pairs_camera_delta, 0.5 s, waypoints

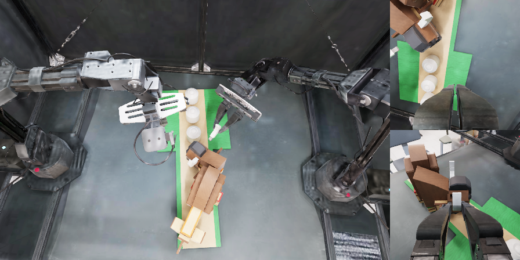R 69 -5 779, -62 78 1, -75 -60 28, 12. L -89 -13 687, 8 41 91, -97 23 -2, 0. Camera 867, 1 -44 -90

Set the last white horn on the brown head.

R: position x=+0 y=+0 z=+0 rotation rx=+0.0 ry=-0.3 rz=-0.2 grip=-12 | L: position x=-11 y=-1 z=+2 rotation rx=-1.0 ry=-1.1 rz=+10.6
